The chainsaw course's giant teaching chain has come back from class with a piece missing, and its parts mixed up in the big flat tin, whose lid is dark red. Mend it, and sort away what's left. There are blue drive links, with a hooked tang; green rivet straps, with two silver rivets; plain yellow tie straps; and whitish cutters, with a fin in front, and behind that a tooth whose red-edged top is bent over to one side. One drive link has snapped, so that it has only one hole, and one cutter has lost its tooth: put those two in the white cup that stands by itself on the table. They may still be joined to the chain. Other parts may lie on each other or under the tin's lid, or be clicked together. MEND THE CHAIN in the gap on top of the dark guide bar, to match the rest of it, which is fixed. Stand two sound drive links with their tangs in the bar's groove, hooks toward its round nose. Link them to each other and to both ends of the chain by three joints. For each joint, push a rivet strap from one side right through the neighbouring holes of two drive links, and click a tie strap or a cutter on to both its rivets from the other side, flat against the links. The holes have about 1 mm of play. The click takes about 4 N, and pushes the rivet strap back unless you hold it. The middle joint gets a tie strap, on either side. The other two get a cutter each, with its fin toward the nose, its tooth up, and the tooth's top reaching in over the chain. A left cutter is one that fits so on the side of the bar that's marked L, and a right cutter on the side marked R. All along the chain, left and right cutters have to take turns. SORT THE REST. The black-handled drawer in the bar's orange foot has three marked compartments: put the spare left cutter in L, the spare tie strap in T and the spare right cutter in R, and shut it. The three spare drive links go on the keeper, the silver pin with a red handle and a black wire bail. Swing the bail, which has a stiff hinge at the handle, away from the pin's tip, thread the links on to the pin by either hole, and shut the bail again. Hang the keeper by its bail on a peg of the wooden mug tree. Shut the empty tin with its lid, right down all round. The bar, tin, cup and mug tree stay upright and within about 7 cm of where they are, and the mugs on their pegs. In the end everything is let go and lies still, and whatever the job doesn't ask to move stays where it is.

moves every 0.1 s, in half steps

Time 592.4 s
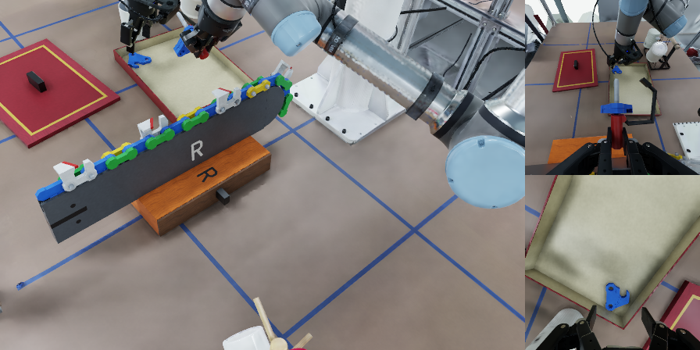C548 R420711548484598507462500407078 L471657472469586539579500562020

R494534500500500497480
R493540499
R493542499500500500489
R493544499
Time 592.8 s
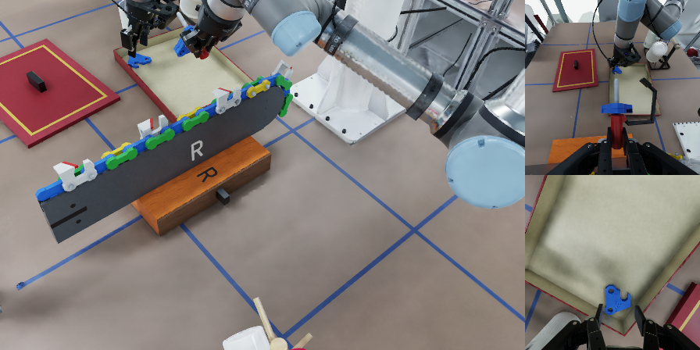C548 R419715548485599507462501407058 L471657472469586539579500562020

R494540500
R494536500
R496532499
R496528499
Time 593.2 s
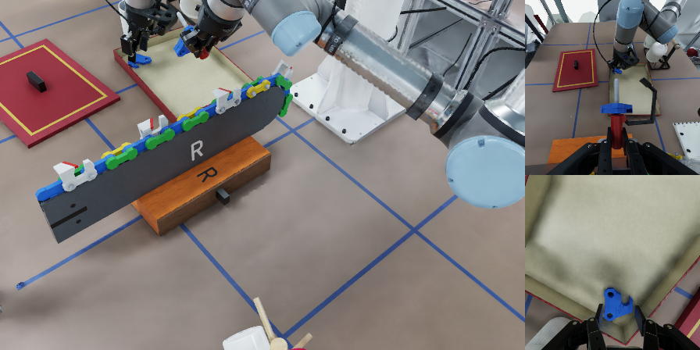C548 R419720548485599507462501407058 L471657472469586539579500562020

R496524499
R496522499
R498518499
R498516499
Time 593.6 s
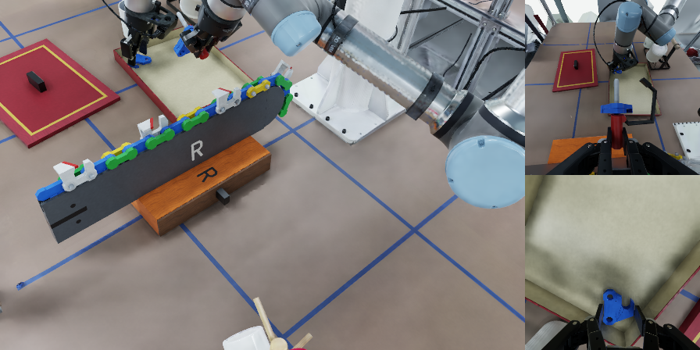C548 R418722548485599507462501407058 L471657472469586539579500562020

R498514499
R498512499
R498508499
R500506497
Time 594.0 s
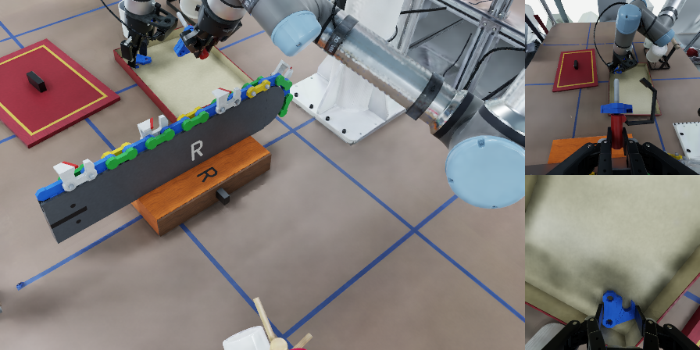C548 R418724549485599507462501407058 L471657472469586539579500562020

R500504497
R500502497
R500502497498502499460
R500502497498502499460
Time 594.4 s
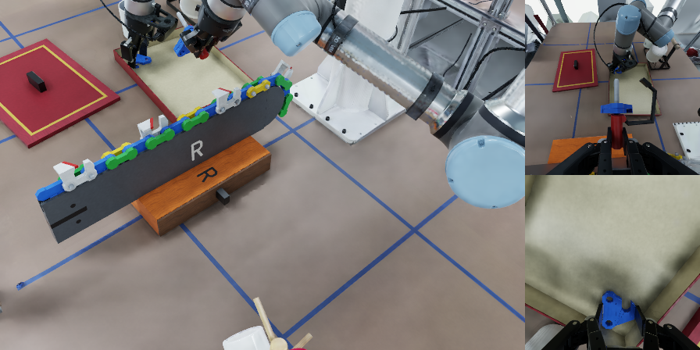C548 R418724548485599507462501407058 L471657472469586539579500562020

R501500498500500500460
hold
R500498500500500500460
R499498502500500500460
